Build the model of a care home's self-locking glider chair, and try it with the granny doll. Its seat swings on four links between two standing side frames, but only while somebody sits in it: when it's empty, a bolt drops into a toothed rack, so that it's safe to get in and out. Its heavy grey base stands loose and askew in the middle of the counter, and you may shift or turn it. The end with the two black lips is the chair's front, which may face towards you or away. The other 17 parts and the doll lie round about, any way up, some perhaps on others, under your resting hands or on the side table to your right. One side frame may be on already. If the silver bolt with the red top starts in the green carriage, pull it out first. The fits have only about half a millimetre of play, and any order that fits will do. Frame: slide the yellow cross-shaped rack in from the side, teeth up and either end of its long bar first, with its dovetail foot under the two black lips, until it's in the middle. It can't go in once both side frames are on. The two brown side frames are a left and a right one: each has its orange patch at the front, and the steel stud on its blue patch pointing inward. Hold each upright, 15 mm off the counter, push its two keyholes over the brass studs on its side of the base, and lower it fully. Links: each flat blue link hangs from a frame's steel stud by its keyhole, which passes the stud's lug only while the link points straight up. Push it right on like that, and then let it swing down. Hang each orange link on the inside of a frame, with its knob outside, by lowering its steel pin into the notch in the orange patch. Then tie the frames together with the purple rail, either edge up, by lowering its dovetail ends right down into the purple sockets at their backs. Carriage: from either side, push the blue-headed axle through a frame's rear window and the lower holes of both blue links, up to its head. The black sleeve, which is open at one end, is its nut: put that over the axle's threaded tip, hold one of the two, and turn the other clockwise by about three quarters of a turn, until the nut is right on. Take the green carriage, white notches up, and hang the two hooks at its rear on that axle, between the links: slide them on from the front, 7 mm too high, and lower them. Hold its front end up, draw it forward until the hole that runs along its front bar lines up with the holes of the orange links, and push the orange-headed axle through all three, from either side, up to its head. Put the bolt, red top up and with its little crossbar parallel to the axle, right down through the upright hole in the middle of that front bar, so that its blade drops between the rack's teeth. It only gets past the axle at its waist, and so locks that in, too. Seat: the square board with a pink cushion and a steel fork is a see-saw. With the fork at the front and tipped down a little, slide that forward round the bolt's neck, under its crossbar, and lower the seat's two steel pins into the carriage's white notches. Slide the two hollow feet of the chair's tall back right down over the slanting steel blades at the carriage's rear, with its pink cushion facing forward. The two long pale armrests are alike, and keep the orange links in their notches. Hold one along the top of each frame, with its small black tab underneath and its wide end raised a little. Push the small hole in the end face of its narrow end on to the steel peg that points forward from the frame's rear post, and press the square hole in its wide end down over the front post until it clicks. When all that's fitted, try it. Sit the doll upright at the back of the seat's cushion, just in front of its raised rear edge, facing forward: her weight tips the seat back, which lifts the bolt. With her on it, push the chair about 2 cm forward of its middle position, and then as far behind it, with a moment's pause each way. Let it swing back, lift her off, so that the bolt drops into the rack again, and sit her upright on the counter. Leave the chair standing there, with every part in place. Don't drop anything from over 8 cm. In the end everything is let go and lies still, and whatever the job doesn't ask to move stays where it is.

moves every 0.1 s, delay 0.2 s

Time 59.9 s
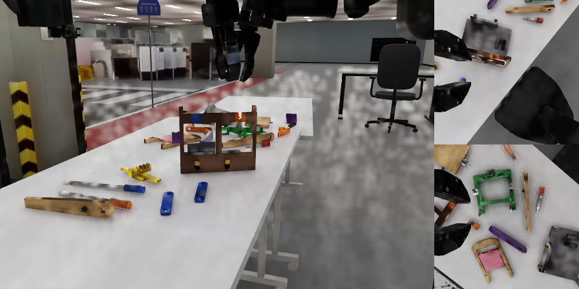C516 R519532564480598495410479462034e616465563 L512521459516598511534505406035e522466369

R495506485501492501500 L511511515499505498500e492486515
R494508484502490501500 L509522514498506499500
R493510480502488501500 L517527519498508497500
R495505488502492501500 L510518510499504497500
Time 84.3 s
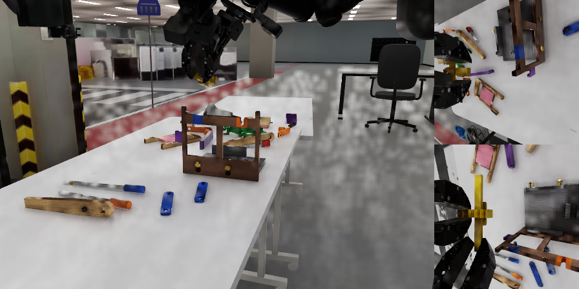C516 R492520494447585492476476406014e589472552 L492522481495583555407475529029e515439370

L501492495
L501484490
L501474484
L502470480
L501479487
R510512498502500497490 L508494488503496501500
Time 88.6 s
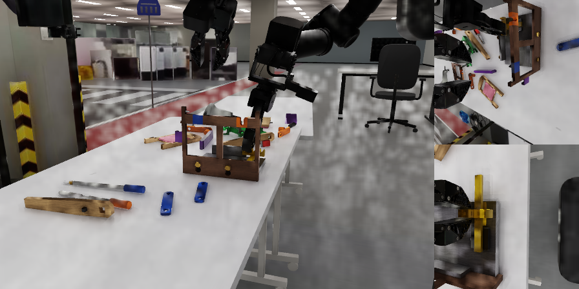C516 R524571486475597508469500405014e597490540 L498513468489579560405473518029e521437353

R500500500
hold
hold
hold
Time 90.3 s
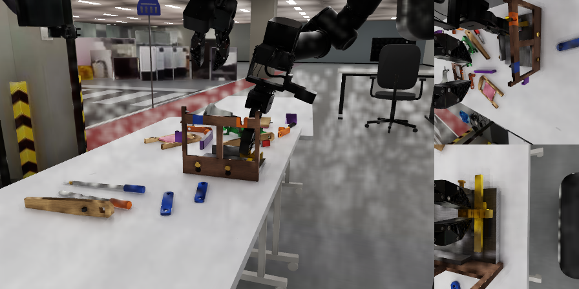C516 R522571481475597508469500405014e594492536 L498513468489579560405473518029e521437353

R497500492
R497500492
R498500493
R498500494
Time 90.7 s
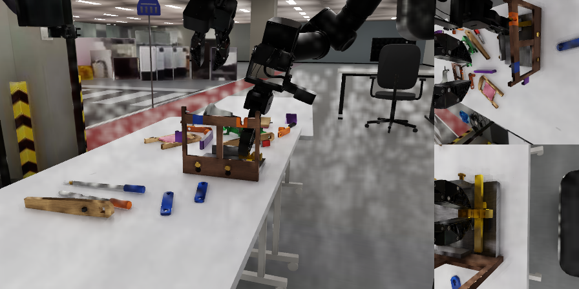C516 R521571478475597508469500405014e592492533 L498513468489579560405473518029e521437353

R499500496
hold
hold
hold
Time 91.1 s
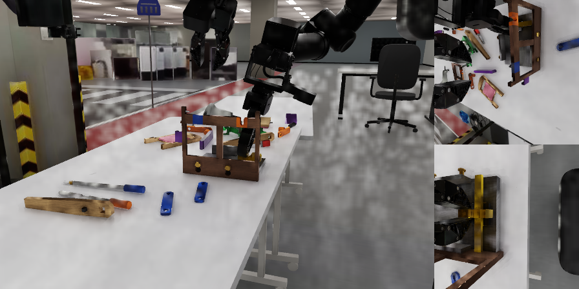C516 R520571476475597508469500405014e591493532 L498513468489579560405473518029e521437353

R500500500500500500521
R500500500500500500521
R500500500500500500518
R499500500500500500508
hold
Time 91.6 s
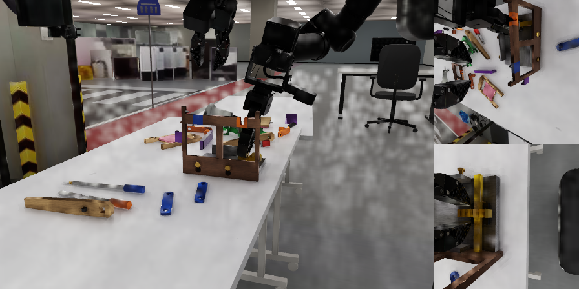C516 R520571476475597508469500405029e591493532 L498513468489579560405473518029e521437353

hold
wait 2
R503488500
R506476499
R503464503500499503500
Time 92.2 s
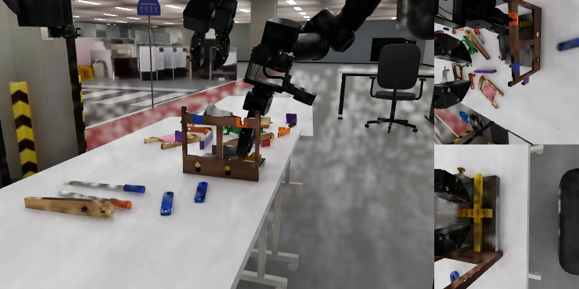C516 R521570475476597508469500405034e591493532 L498513468489579560405473518029e521437353

R500457508500498505500
R493465518501497507500
R487475526502497508500
R487481531503497508500
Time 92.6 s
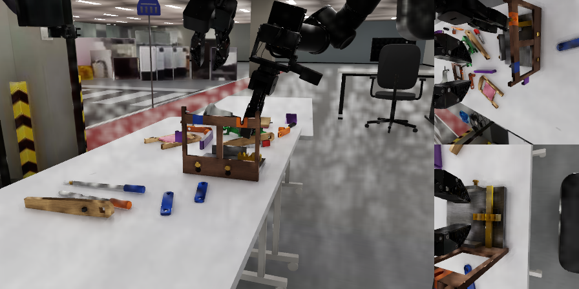C516 R522557478472596508471499404034e593490537 L498513468489579560405473518029e521437353

R491487518501498505500
R492493520501499503514
R490495527502499504514
R487494537503500504510
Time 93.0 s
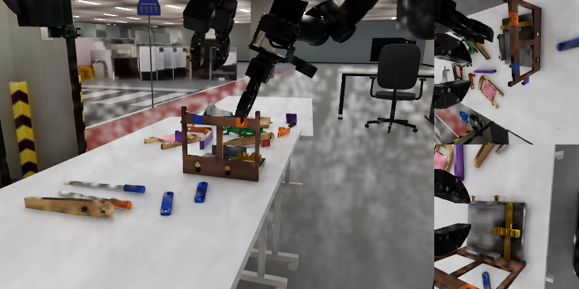C516 R518551487463593509475499403036e596485545 L498513468489579560405473518029e521437353

R492496522
R492498524501501503500
R492499529500501503500
R491499539501502503500
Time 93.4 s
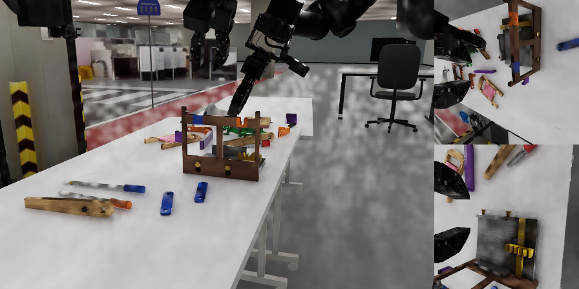C516 R514549497459591510476500403047e598480550 L498513468489579560405473518029e521437353

R494499524
R494500525501501502500
R493501530499501503500
R492501541500503503500e515492509
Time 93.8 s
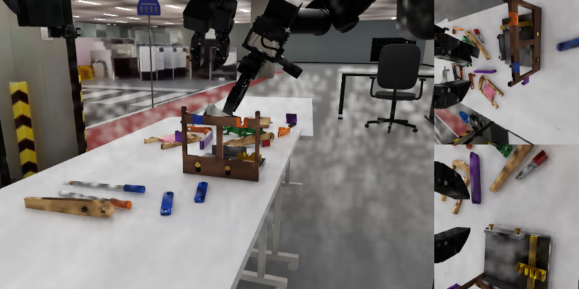C516 R511549508456589510475499403047e602477554 L498513468489579560405473518029e521437353

R495500526e510497504
R497502524499502502500
R496503530497502504500
R496504541498504504500
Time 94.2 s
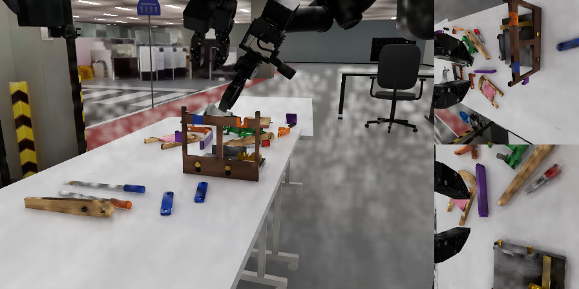C516 R508549520453588510473496404047e606474557 L498513468489579560405473518029e521437353

R498502525499502502500
R499503525499502503500
R497504530498502505500
R498505541498504504500
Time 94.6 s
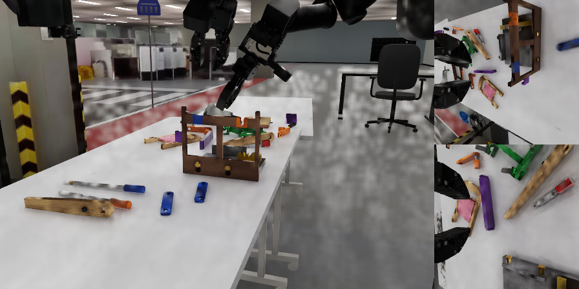C516 R506550531448585508471491405047e610470560 L498513468489579560405473518029e521437353

R499503525499503502500
R500503526499502503500
R499505530498502505500
R501507542499504506500
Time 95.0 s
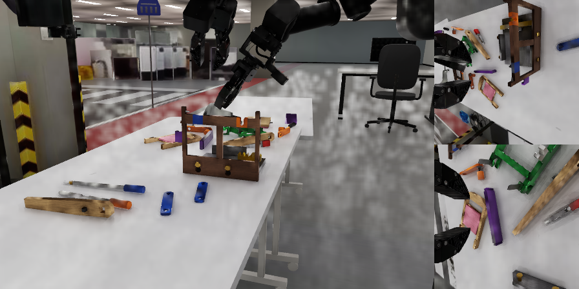C516 R504551542444582507469486406047e614467562 L498513468489579560405473518029e521437353

R502505525499502503500
R504506526500501502500
R500505530500501505500
R503507541501503505500e510501499
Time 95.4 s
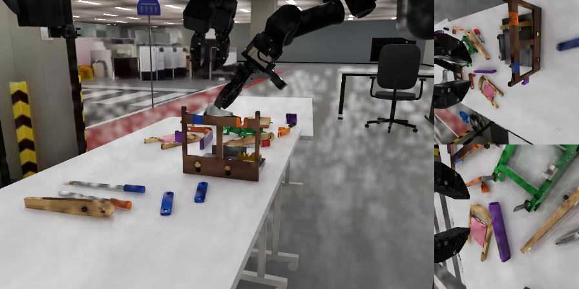C516 R504553553438578506468481407047e618465563 L498513468489579560405473518029e521437353

R503505524500502503500
R504506525501502502500
R503508530502500503500
R505510538502501504500
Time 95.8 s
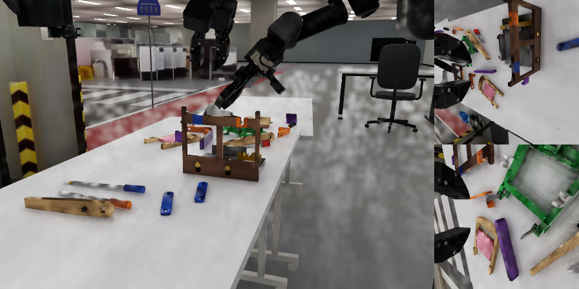C516 R504555565434574507467480408047e621465563 L498513468489579560405473518029e521437353

R505507524
R508511523503502500500
R507513528504501500500
R509516531504501500500
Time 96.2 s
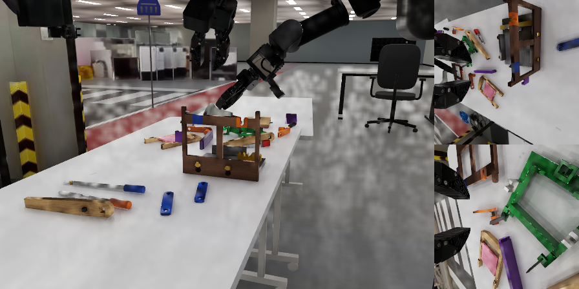C516 R505557577430571509468480408047e621465563 L498513468489579560405473518029e521437353

R506511521
R505510516503500499500
R504511515503500499500
R504510514502501499500
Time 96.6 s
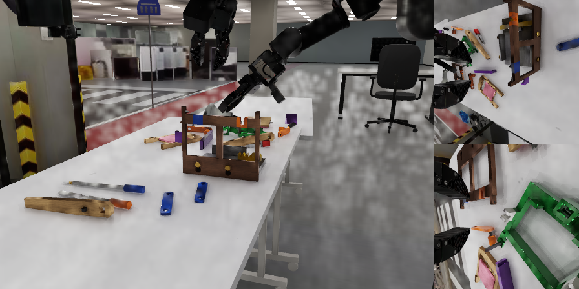C516 R508562586430570513467484407047e620467562 L498513468489579560405473518029e521437353

R503508511502500499500
R502505509
R502505508502500500500
R502504507
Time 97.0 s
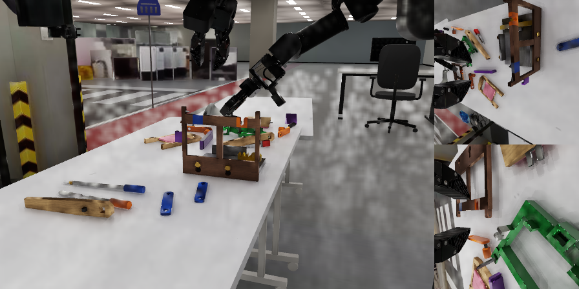C516 R509566591431571515467487406047e619469561 L498513468489579560405473518029e521437353

R502505505
R502505506501500499500
R502504507
R501502503
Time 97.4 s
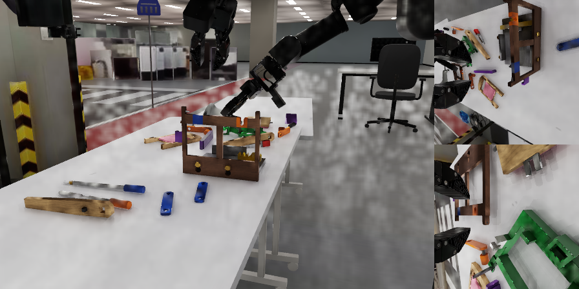C516 R510567594431571516467489406047e618470561 L498513468489579560405473518029e521437353

R501502501
hold
hold
hold
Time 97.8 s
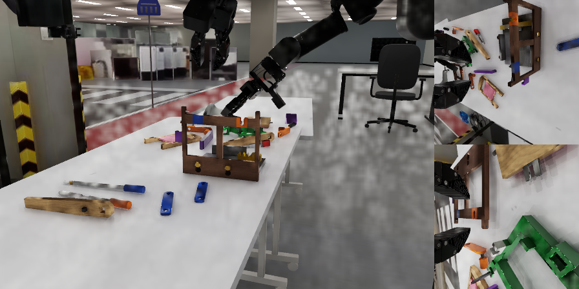C516 R510568595431571517467490406047e616471560 L498513468489579560405473518029e521437353

hold
R490511503
R480521506501500500500
R480519505
R486514505
R489510506
R490510504
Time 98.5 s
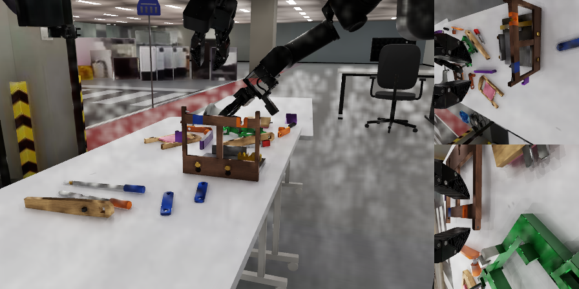C516 R503575597432571517467490406047e608477555 L498513468489579560405473518029e521437353

R494505504500500501460
R498501503500500501460
R500499502501500500463
R500500500500500500478
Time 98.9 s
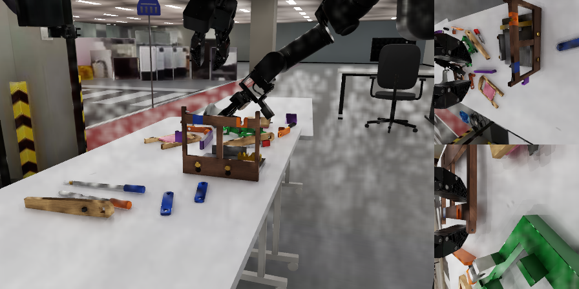C516 R500578598431570517467490406031e602479552 L498513468489579560405473518029e521437353

R500500499500500500478
R500500500500500500478
R500493500
R500487500
R499473501
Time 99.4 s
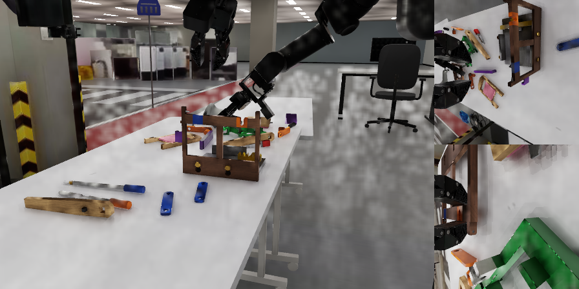C516 R500578598431571517467490406023e602479553 L498513468489579560405473518029e521437353

R499464500
R498474500
R498491499
R500501497
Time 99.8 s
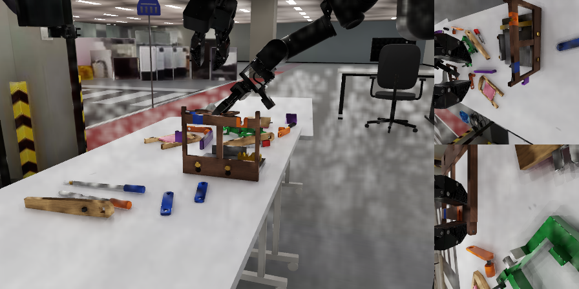C516 R500568599431571517467491406023e608474557 L498513468489579560405473518029e521437353

hold
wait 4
R504483485494500502490
R508465469488500504490
R510456465487499505490
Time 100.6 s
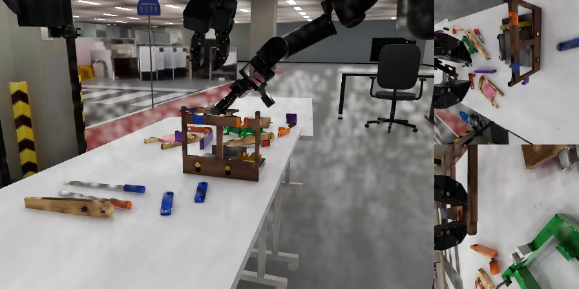C516 R501566596431571515467488406023e610472559 L498513468489579560405473518029e521437353

R510457463486499506490
R510459463486499505490
R510458464487499505490
R510457464487499505490
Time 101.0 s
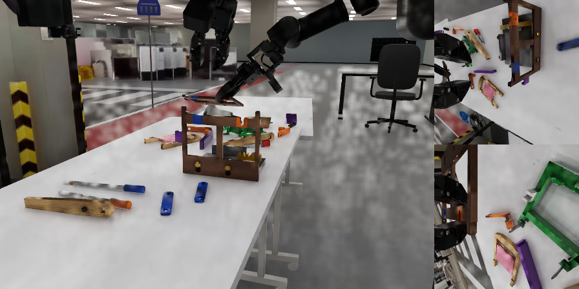C516 R504549582426567501468466411023e622461565 L498513468489579560405473518029e521437353

R511459462486499505490
R511464459485499506490
R513469456484499506490
R513480459485499505490
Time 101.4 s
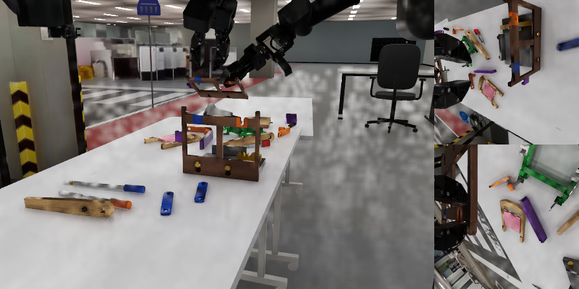C516 R508531566421560487472446421023e631448568 L498513468489579560405473518029e521437353

R513489464487499504490
R511494470489499503490
R510496470489499503490
R510498468487500504490
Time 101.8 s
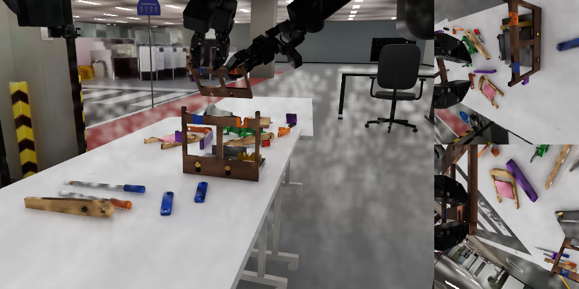C516 R512523550416549475478428434023e634439569 L498513468489579560405473518029e521437353

R510500471489500503490
R510501471489500503490
R510500467487500505490
R510502470488499504490
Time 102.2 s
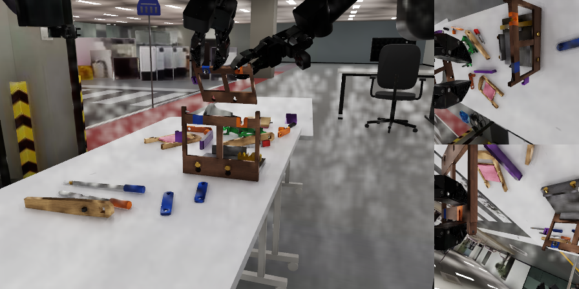C516 R516521538414540467482417447023e635439568 L498513468489579560405473518029e521437353

R510503470488499503490
R510500468487500504490
R510501470489500503490
R510502470489500504490
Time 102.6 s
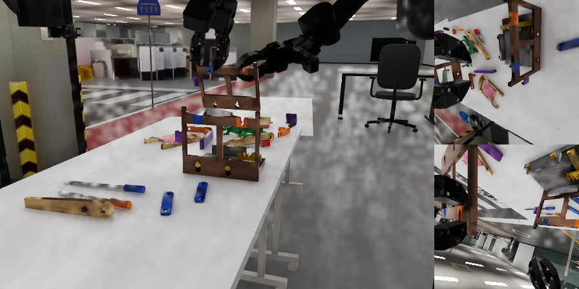C516 R519521526412527461488408463023e635443568 L498513468489579560405473518029e521437353

R509501468487500505490
R510504470488500503490
R509509473489500503490e508531490
R509514471488500504490e510539485
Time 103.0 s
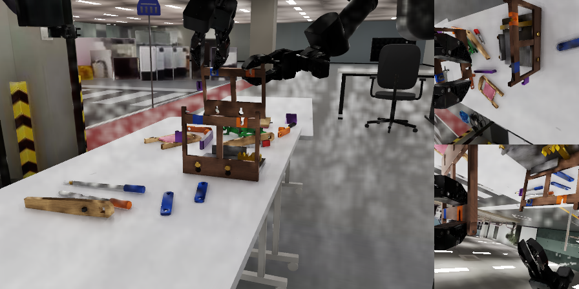C516 R523521513411515457493402480023e636452566 L498513468489579560405473518029e521437353

R509517473488500504490
R505522481492500503490
R503526488496500501490
R502523492498500501490
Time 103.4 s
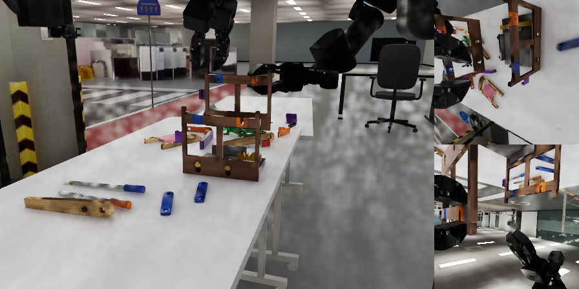C516 R526526502411503455499400496023e639465561 L498513468489579560405473518029e521437353

R500513495
R500511497
R499511498
R500511498
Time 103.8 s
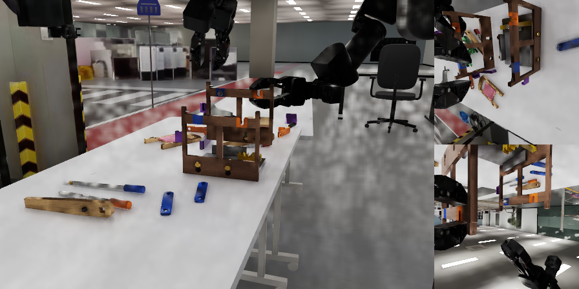C516 R527534498410501455500400499023e639474556 L498513468489579560405473518029e521437353

R500509499
R500507499
R499507499
R500507499
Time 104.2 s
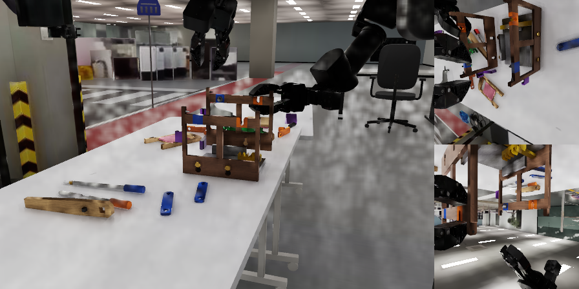C516 R527539498410501456500400499023e638477554 L498513468489579560405473518029e521437353

R500507499
R500504499
hold
hold
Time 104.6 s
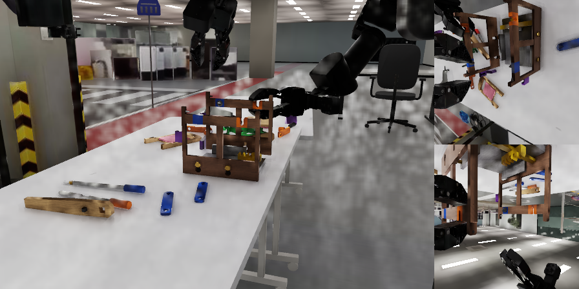C516 R527541498410501456500400499023e638479553 L498513468489579560405473518029e521437353

hold
hold
hold
R499500497499500500490
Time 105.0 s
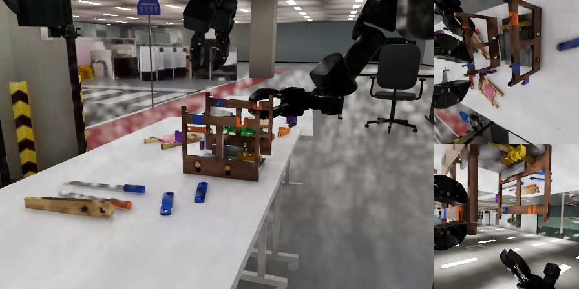C516 R527542497411500455500400499023e637479553 L498513468489579560405473518029e521437353

R499500495498499500490
R498500493
R497501494
R497501494
R498500494
